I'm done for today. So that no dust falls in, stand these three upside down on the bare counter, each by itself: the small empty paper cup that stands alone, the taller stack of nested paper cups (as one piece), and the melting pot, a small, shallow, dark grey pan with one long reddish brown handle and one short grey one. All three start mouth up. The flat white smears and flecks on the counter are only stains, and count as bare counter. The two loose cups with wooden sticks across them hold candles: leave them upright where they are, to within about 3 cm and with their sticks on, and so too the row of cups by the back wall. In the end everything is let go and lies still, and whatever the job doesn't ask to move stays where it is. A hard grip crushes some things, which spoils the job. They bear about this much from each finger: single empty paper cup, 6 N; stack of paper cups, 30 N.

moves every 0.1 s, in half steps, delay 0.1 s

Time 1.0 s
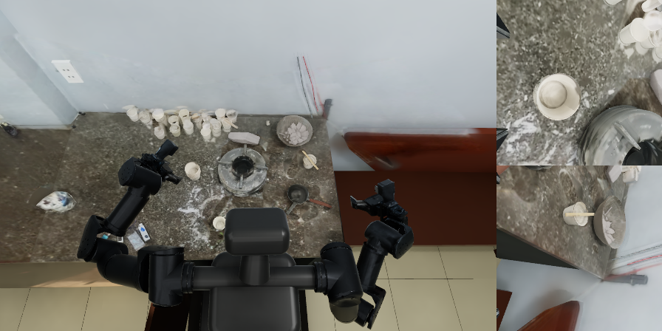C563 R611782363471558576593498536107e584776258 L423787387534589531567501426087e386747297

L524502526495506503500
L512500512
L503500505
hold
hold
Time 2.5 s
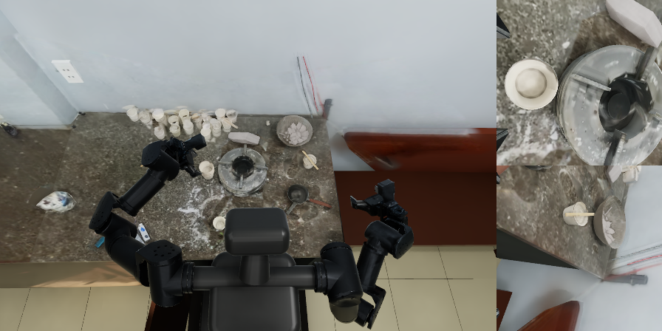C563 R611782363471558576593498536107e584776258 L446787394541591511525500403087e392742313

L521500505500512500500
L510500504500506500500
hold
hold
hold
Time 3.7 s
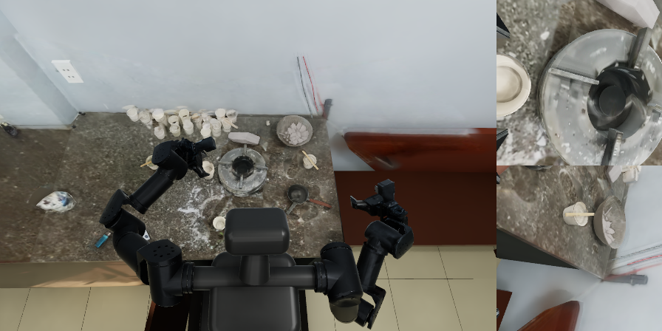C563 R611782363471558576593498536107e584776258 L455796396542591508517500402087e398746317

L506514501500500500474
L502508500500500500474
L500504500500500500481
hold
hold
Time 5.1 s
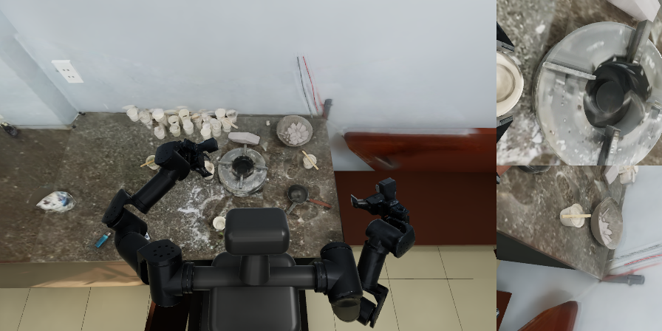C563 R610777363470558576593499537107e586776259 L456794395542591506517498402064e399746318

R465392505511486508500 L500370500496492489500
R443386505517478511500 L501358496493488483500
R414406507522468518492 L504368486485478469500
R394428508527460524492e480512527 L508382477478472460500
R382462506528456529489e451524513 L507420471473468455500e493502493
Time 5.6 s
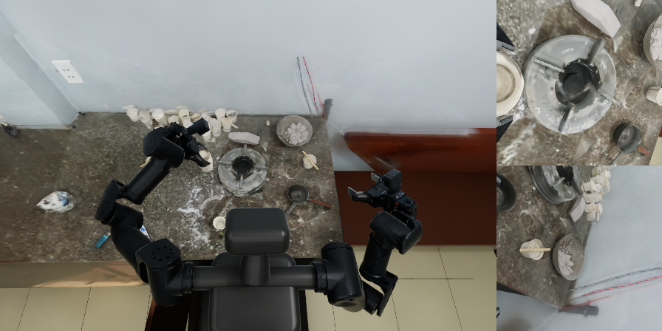C563 R595754363448544574583505555103e591774267 L457765392556583502528483405064e397739321

R386484504528458529494 L509450469471468453500e497522483
R378500503527454533492 L503474468471468455500
R374504505527454533494e442518495 L507482469471468453500
R376506505525454532484e460510494 L509488467469468453500
R378514501524454530487 L505488466469468453500
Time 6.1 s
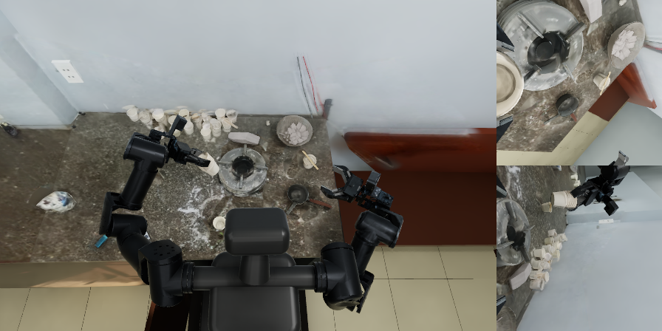C563 R564749364415508552553503585089e577780269 L460756384583555502538447424064e398746316

R374512503523454532491 L497482465463462450500e466524434
R370506504525454532500e469506530 L496478459459456441500e482550418
R368502504522458528500e481502529 L497474455454452434500e496572398
R368508502517464521500 L493474454452448430500e492574371
R366502501515472519500 L495476453448446429500e492570347
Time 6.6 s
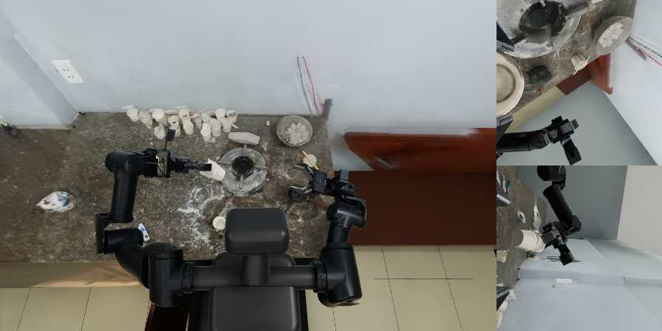C563 R533751364404478516518492598078e568781274 L463754377595528512530422445064e395753304

R366498499512476516500e469500532 L493486454444446431500e500566332
R383496498508482511500e490498525 L523498457450456442500e522564348
R397502498505486505500 L557512460462470458500e547562378
R417502497505490505500 L573504471481488477500
R429498499505492505500 L567496484494496489500
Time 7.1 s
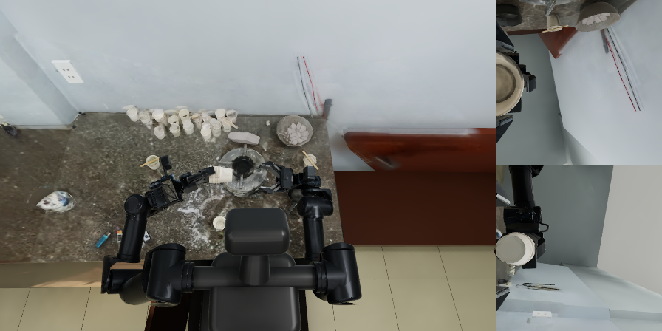C563 R505752364405468498503485599078e561781281 L471752369591495541503402481064e399768276

R451498500e522496518 L550494494
R468498499e538496516 L535496493
R486506496 L516494499
R494502499 L506494499
L502494500
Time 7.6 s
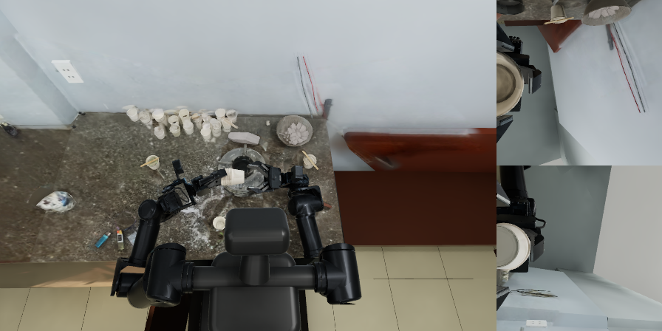C563 R496751364406466495501483599078e563781283 L480752368591493542500401483064e405772273

L500494500
L500494500
L500494500
L500496500
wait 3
R486502500
R472504500
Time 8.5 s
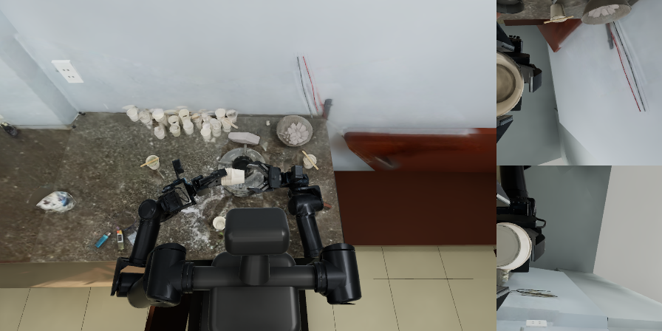C563 R495751365406467495501483599078e563781284 L480751368591492542500402482064e405772274

R462506500e510496514
R460506500e519496519
R470510497
R478504499
R490502500500498500474e528494517
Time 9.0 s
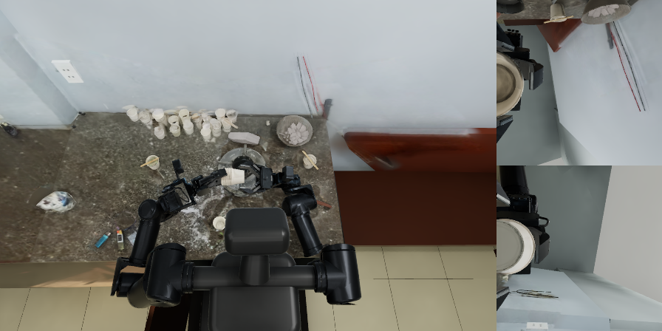C563 R488753365406466495501483599078e564780286 L480751368591492542500402482064e405772274

R494498499500498502474e540492518
R500506500500498498482
hold
hold
hold
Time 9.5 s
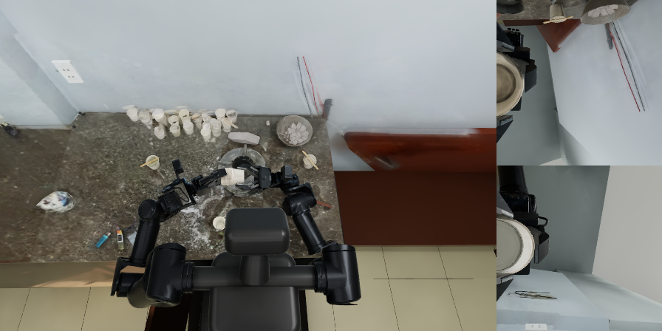C563 R487752365406465494500483599055e569779289 L480751368590492542500402482064e405772274

hold
L500498500500500500522
L500500500500500500522
R521502497500502498500e544492503 L478500501500500500517
R543502495499502494500e567488498 L453502501500500500505
R547522481494508473500 L416504505
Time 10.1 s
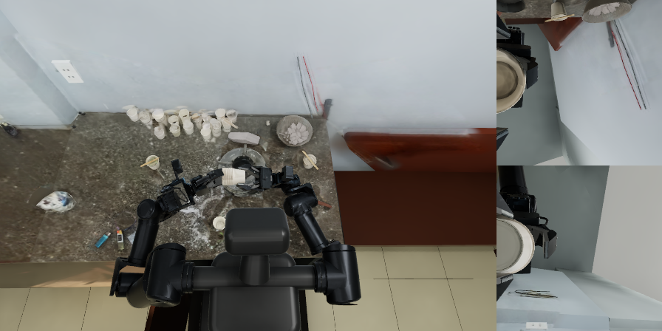C563 R489753365406466495501484599055e573778288 L478751367591491541499402482086e404771274

R539534468488514458500 L396504504
R532544452484516445500 L398504506
R524548447481518440500 L410504506
R521546445483516439500 L437504504
R519546444483516439500 L457504505
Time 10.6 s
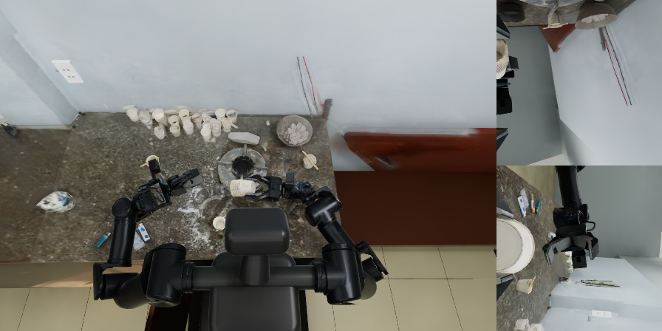C563 R497764357401509511510496599055e595772281 L456751367591492541499402482086e395764273

R519542446483516439500 L480502501
R517538446485516439500 L491502503
R514534448485516439500e464508575
R510530449487514441500e446500615 Le493492495
R514526452487514441500 Le491492494
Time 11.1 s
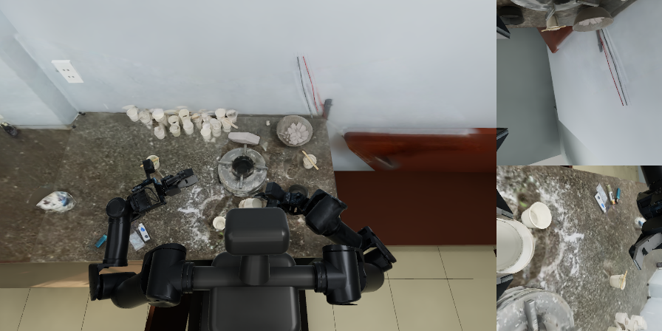C563 R502778344424562518527505596055e601766290 L453751368591492541499402482086e393762273

R512518474495508457500e500426642 L500506500
R530534466487514439500e505386663
R539552458485518429500e499372664
R550568453480522418500e483366661
R560588469483522425500e483396621
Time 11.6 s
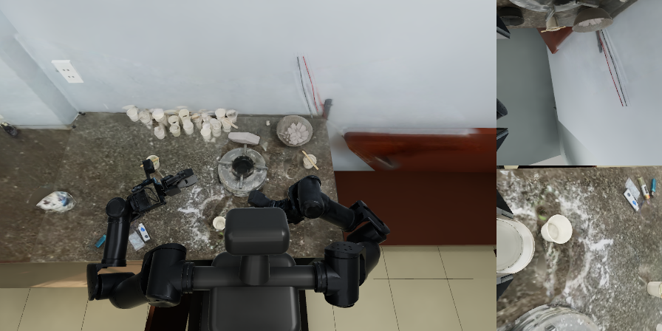C563 R498784335439578516533506594055e598758310 L452751368591492542500402482086e392762273

R567606486486522433500e486432579
R559594501493514452500e494462540
R526554504499502482500
R502514502
R500506498
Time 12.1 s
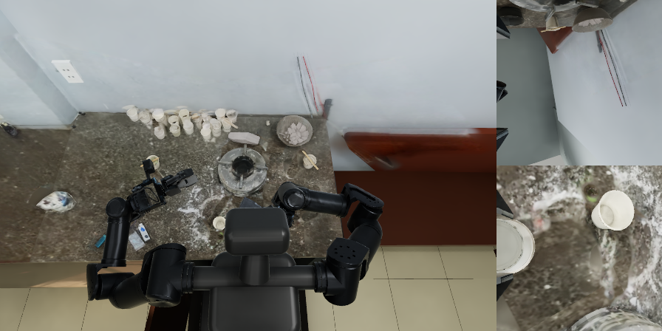C563 R506800333468594515542499591055e596748323 L452751368591492542500402482086e392761273

R499502496
hold
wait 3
R500500498500500502523
R500500498500500500523
R502478500500500500517
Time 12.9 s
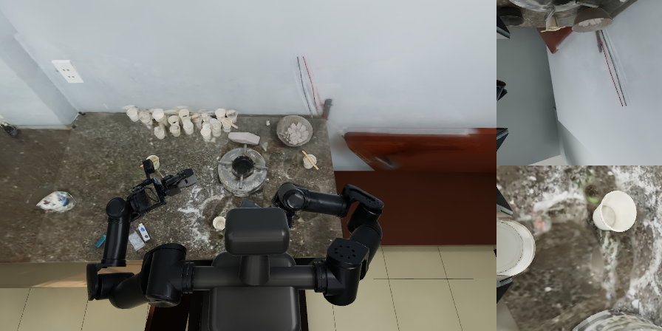C563 R506801332468594515542500591067e596747323 L452751368591492542500402482086e392761273

R502456502500500500505
R503424507e513436536
R507402509504502501500e516414543
R545436546508522499509
R580484573506540499509
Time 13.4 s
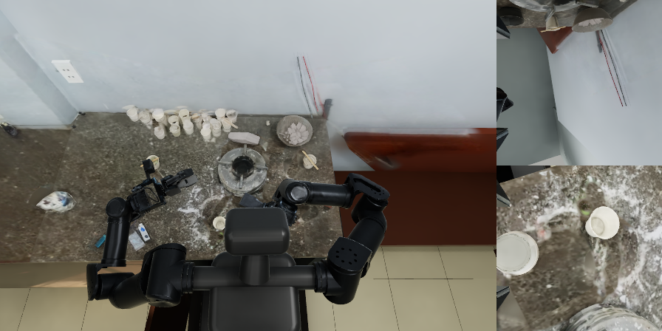C563 R508786332468594514545502590079e599738327 L452751368591492542500402482086e392761273

R600530583500550498526
R599552580500552500522
R601562577498550500515
R604560573498548500500
R598548570498542498500
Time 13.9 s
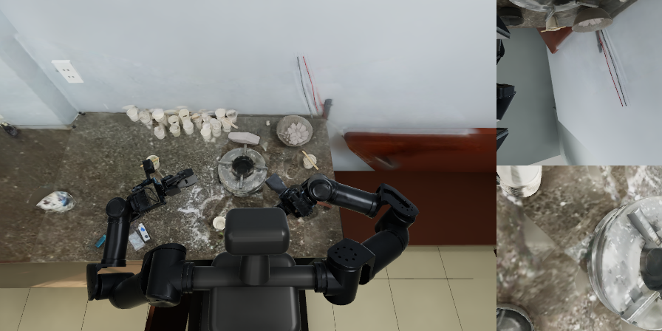C563 R530794352477593527576500565106e614735314 L452751368591492542500402482086e392761273

R589538563498534498500
R571526554500526500500
R560518546500520500500
R541510533500514500500
R530506525502510500500
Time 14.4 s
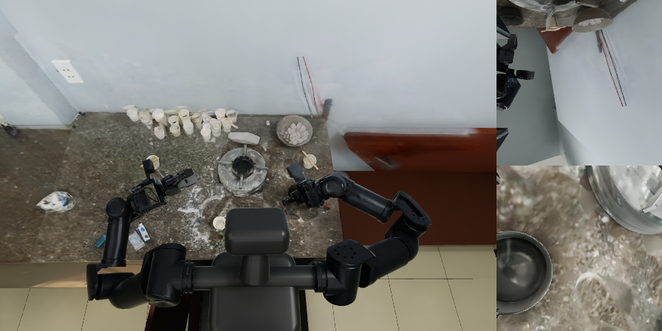C563 R548802365485594531589500545107e619733307 L452751368591492542500402482086e392761273

R514502512
R507500505
R501496504
R501496504
R501496504
R501496504
hold
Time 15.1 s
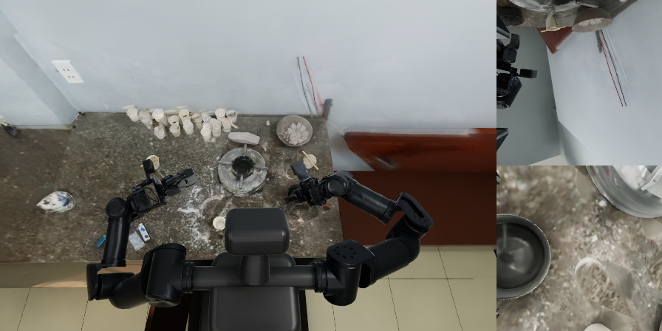C563 R551803367486594532591500542107e620732306 L452751368591492542500402482086e392761273

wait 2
R510512504
R517524505
R513536508
R502542512
R493534509
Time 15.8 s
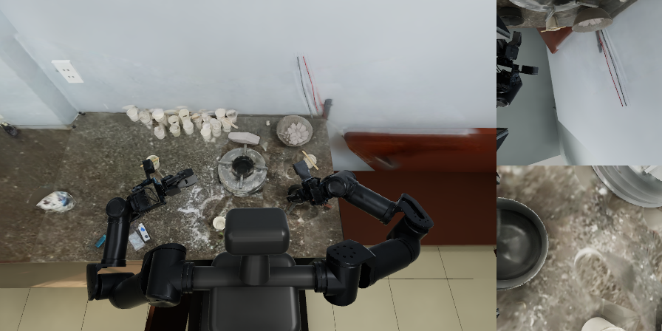C563 R553807370486593533591499541107e620733306 L452751368591492542500402482086e392761273

R491524505
R493514503498498500477
R496508497498498500477
R499504496498500500483
R501502496500500498491
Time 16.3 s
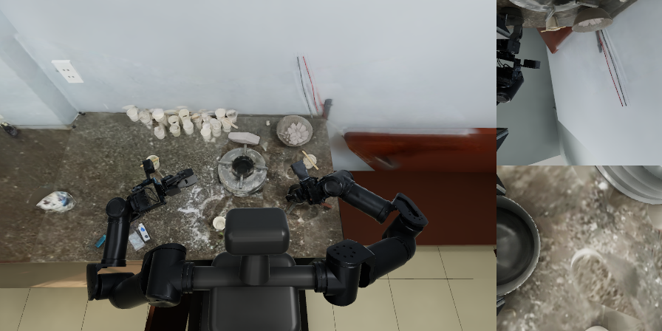C563 R552811371485594532591500542094e618735307 L452751368591492542500402482086e392761273

R500502498500500498491
R498502498500498500491
R498502498
hold
hold
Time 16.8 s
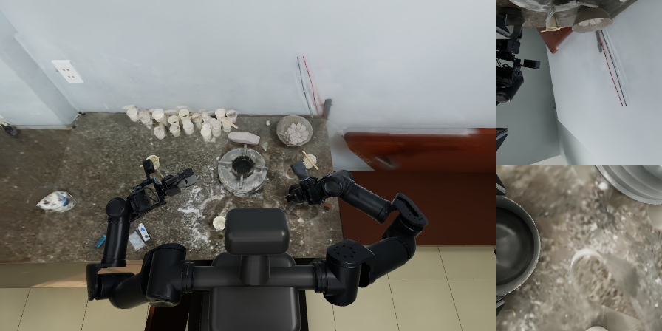C563 R552811371486594532591500542094e618735307 L452751368591492542500402482086e392762273

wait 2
R500480498 L510500500
R500458498 L520500499
R491418507509494509490 L537500498
R482392511517488519490 L547500497
R470400508529478533490 L559500495498500500505
R459420504536470542490 L569502497498500500505
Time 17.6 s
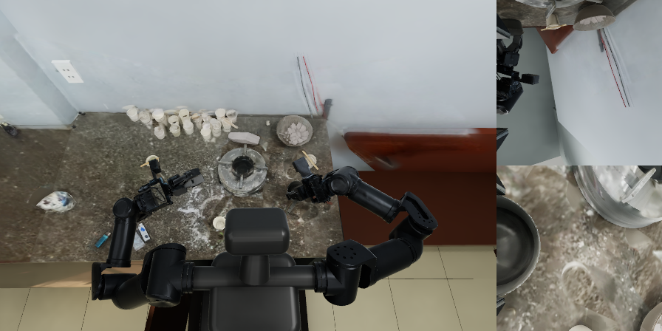C563 R549796370474590536587506549094e622729304 L460751368590493542500402482087e395764272

R459436490536466544490 L580500494500502498507
R459442488534466544490 L586498495
R462444486532468543490 L590496496500502498515
R459446488532468543490 L590496496500502498514
R460450486532466543490 L590494496500502500510
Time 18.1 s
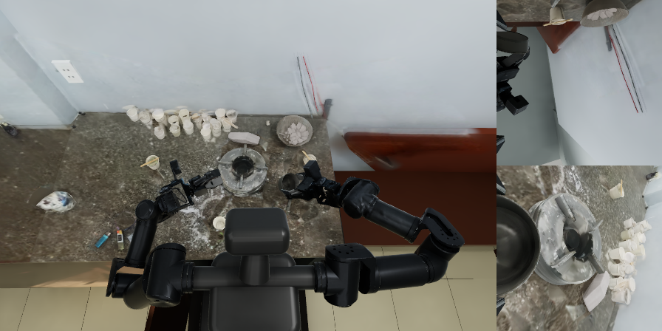C563 R536778369430555545562516577094e630721289 L480752368590493542500401483100e404771273

R461450488533466546490 L590494496
R461450490533468546490 L586494495
R457450491531468545490 L582494495
R455446493533466546490e465594519 L573494497
R454444495535466546490e450606524 L565494496
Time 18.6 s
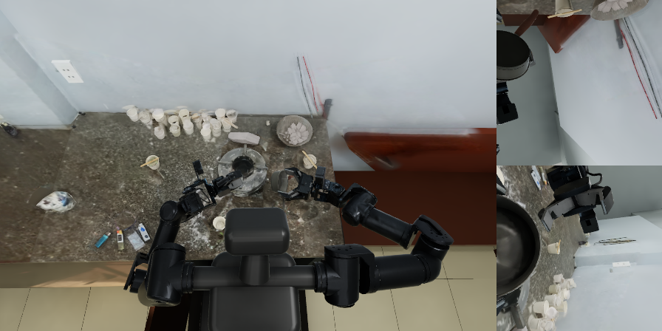C563 R525764366404509528528507596094e628729289 L500752367591494542501401483107e415777275

R460446498531472545490 L555496498
R464448500528474541490 L549496498e516506513
R471454502525478532490 L539496498e506502513
R475458504522484528490 L533496495
R485468506515490521490 L522496499
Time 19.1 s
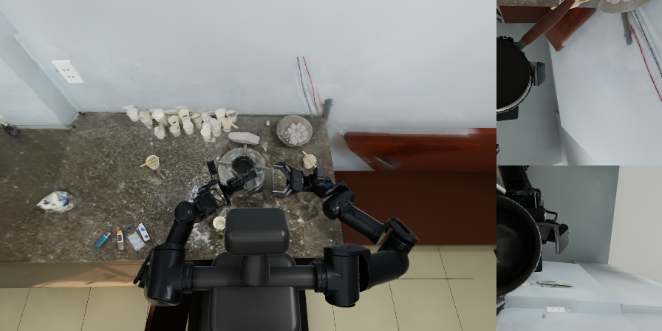C563 R516753363404473500504489599094e615750296 L512752367591493542501401483107e421779278

R489476504510494514490 L516496501
R497486506505498507490 L508498501
R501490506 L504500501e493498505
R505492505 Le491496505
R504492503
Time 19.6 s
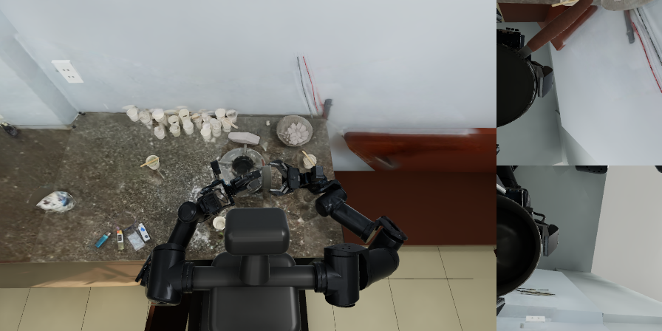C563 R513750363406466495500484599094e610754299 L515752366591493542500401483107e422779278

R504492503
R504494503
R502496502
hold
hold
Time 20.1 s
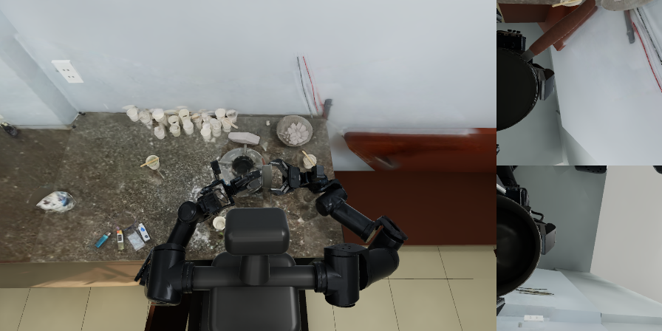C563 R514749364406465495501483599094e610754299 L515752366591493542500401483107e422779279

hold
L516496499
L533492497
L535492495
L527494498e500498512
L514498500500500500477e488494512
L507500497502502500477
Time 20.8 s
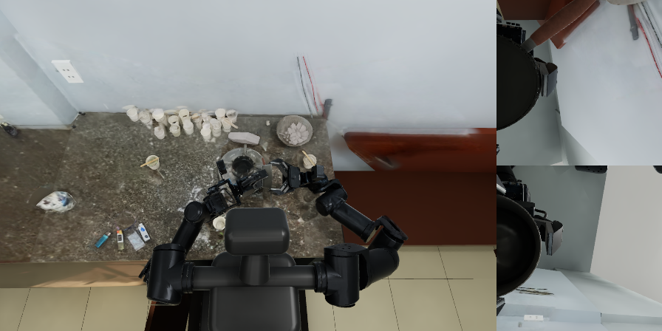C563 R514749364406465495501483599094e610754299 L521750366591493542500401483105e424780280

L500502498502500500481
L500500500500500500491
L500500500500500500491
L500500500500500500491
R500502498500500498514
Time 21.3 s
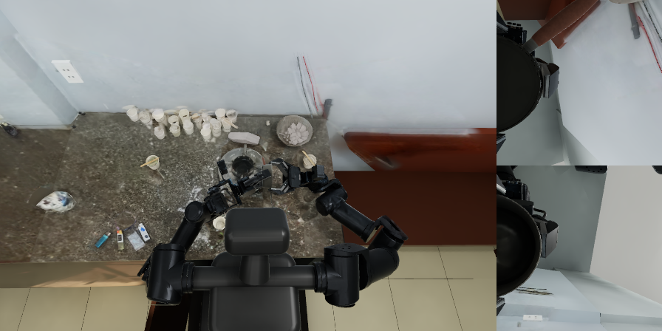C563 R514749364406465495501483599094e610754299 L521750366591492541500402483094e423779281

R500502498500500498513
R524502500500500500511 L478502501502500502490
R547500499 L457504501501502504490
R581502501 L426520507507506521490
R603502502 L410534508513510534490
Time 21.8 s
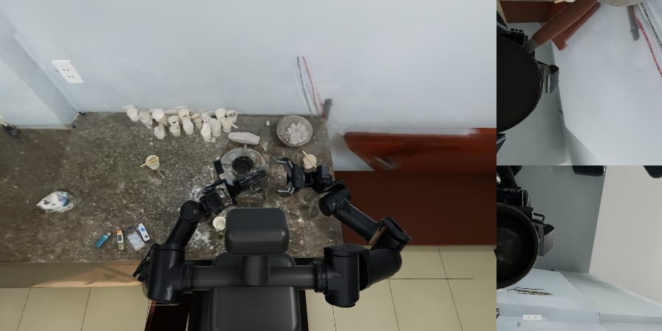C563 R520749364407464494500483599106e612752298 L516751365592495539503402482094e418776282

R599504503 L394546520521514550490
R585504501 L396550518523518558490
R559502499e513492480 L393550524525518561490
R540502502e506500485 L395550522523520560490
R520502501 L395550522523520558490
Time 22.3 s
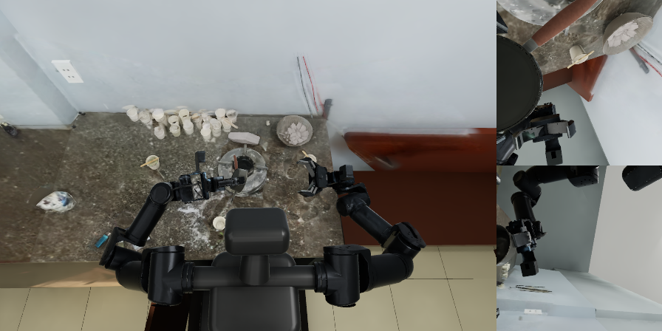C563 R540749364406465494501483599106e618747293 L492765367591533526541417462094e396761292

R508502501 L398548520523520558490
L398550518523520558490
L398548516523520558490
L401546515523520558490e467436519
L403546513523522558490e466432513
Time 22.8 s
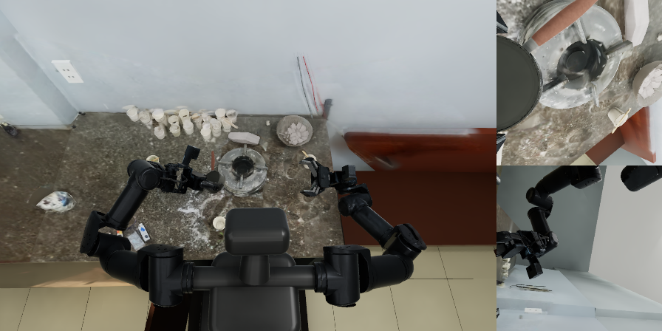C563 R541749364406465495501483599106e618747292 L465779371567571522566457438094e386746300

L405564511522520556490
L416578509518520551490
L443594499510514538490
L464600496506510525490
L483594493502506510490
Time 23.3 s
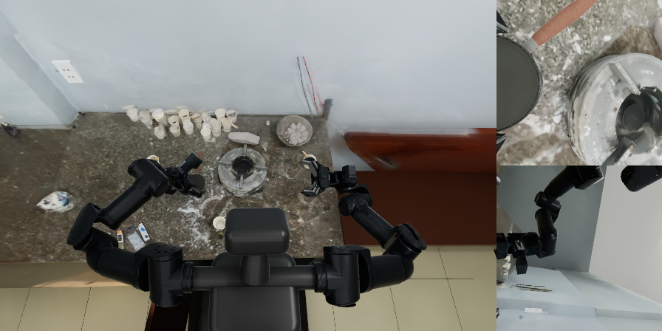C563 R541749364406465495501483599106e618747292 L445798375536589528566497425094e381737300

L491582491
L497558493
L499540496
L502518498
L500508498
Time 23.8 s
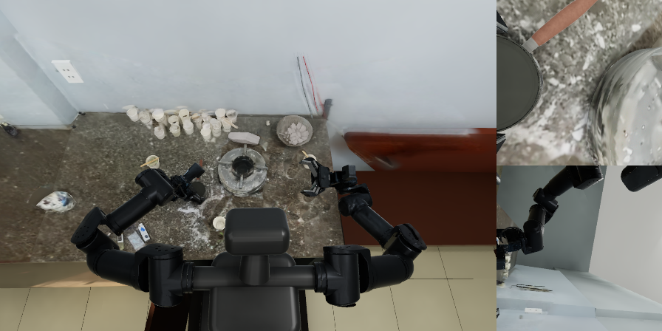C563 R541749364406465495501483599106e618747292 L443812374533590527564500423094e382740298

hold
hold
L502502500500500502514
L500502500500500502514
L500480502500500500512
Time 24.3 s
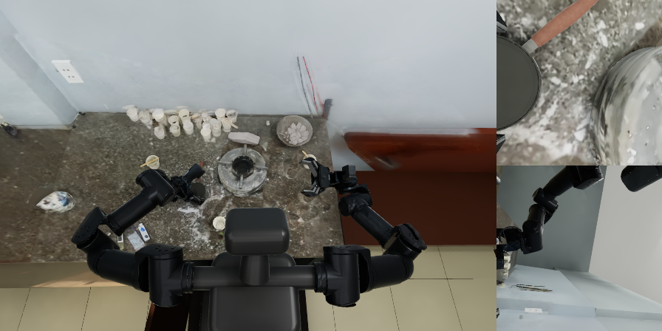C563 R541749364406465495501483599106e618747292 L443813373533590527564499423098e382740298

L498460502
L496426499
L497406495
L520414465501500506486
L545434430496500512486
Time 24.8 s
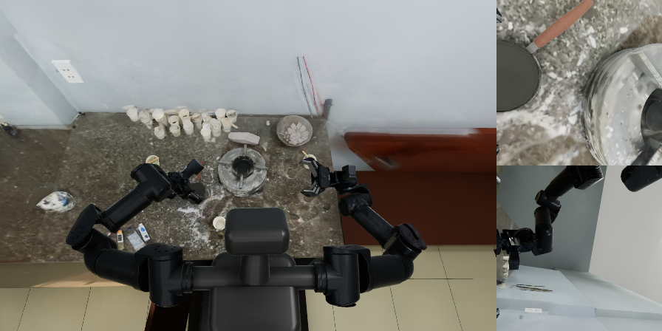C563 R541749364406465495501483599106e618747292 L443799370532591526565499424106e381737299

L570466404493502509472
L574484402495502507480e512502524
L560502400493500509487e495476517
L554510399492502511500
L539516421494504509500
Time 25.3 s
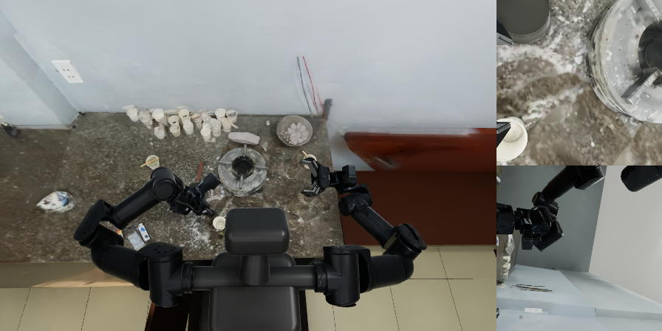C563 R541749364406465495501483599106e618747292 L459793348525594522565500424076e384739303

L532514440495504503500
L523510457e499494504
L517508470e499492506
L504502486
L501500496
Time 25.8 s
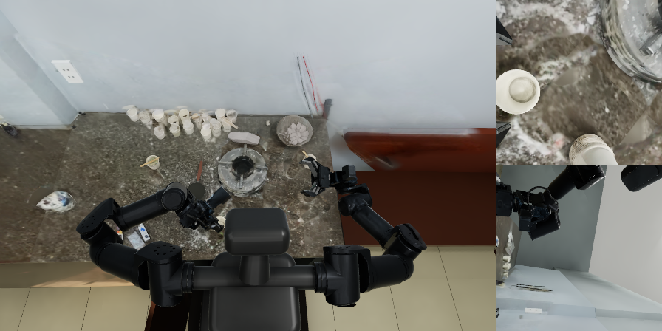C563 R541749364406465495501483599106e618747292 L465796336524595519564499423076e384739304

hold
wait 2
L507514497
L515528494
L521542495
L520548501
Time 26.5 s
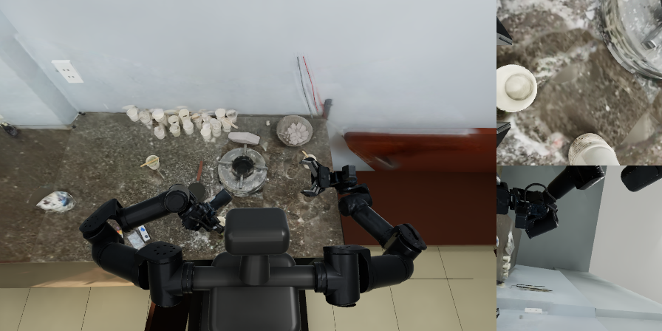C563 R541749364406465495501483599106e618747292 L467799336523595520564500423076e385740305

L514538500
L510524500e507504507
L504512501500500502476e503494509
L500504502500500502476
L500502500500500500483
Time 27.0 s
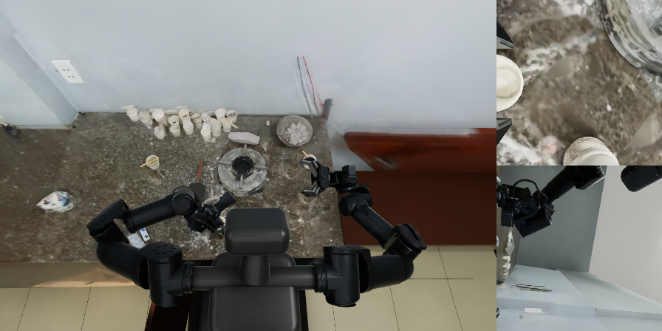C563 R541749364406465495501483599106e618747292 L470806337523596519564500423063e388744305

hold
hold
hold
hold
R490504498 L500478500
R482506499 L500456500
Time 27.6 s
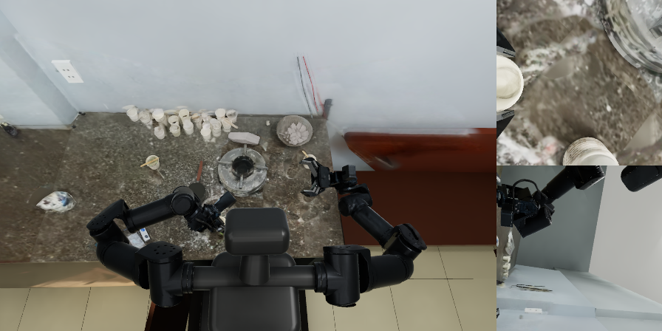C563 R541749364406465495501483599106e618748292 L470805336523596519564500423054e387743306

R470510499500500500490 L504424515498496490500
R462514500500498500490 L511404522494490477500
R451516500500498500484 L516416543490482458500
R443518501500500500489 L521438548486478447500
R435520500500500502484 L517452549480476444500
